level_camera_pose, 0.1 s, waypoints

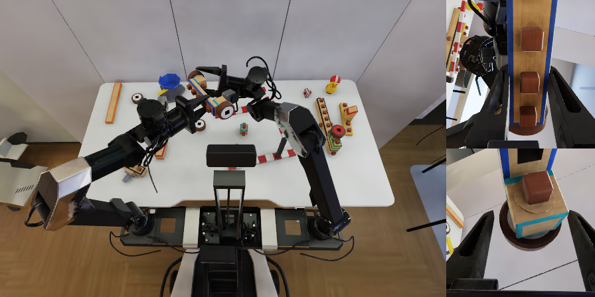R -88 575 558, -98 -20 6, 21 -92 33, 67. L -60 547 442, 71 14 69, -2 -97 22, 31. Camera 859, -2 88 47, 100 2 0
R478644390402480506521408533067 L485637360571514569498403522031

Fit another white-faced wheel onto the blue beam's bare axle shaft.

R480644389402480506521408533068 L485637361571514569498403522000
